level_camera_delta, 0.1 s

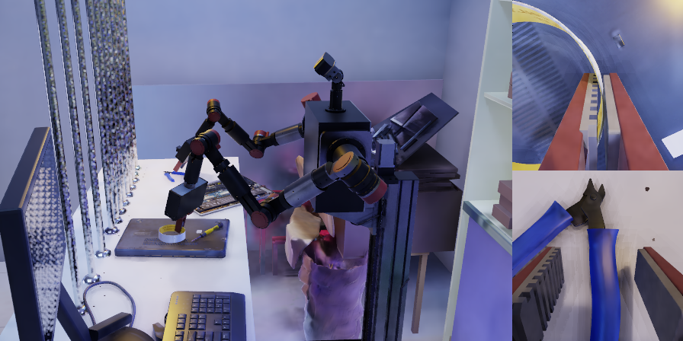R -324 767 2147, -54 81 22, 38 0 92, 38. L -240 748 1528, -26 96 15, 49 0 87, 3. Base. Head -14 49. Camera 803, 0 34 94, 100 0 0

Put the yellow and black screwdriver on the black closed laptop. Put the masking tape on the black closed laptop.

R500512499500500500498 L500507501500500500497 B500500500
